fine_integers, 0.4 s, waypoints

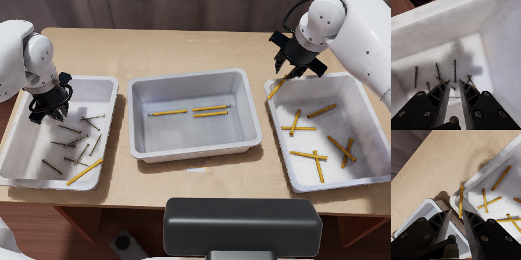R 562 -174 148, 13 18 -97, -57 -79 -22, 20. L 483 367 66, 0 0 -100, 94 -35 0, 15. Camera -10 32 835, 51 1 -86, 1 -100 0
56247,-17442,14841,-27845,8977,-1036,1984,48304,36745,6608,25766,17966,-56,1546

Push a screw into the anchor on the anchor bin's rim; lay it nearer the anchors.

56013,-17383,10210,-28292,9534,-692,2030,47942,35647,1683,25760,17955,-46,1666
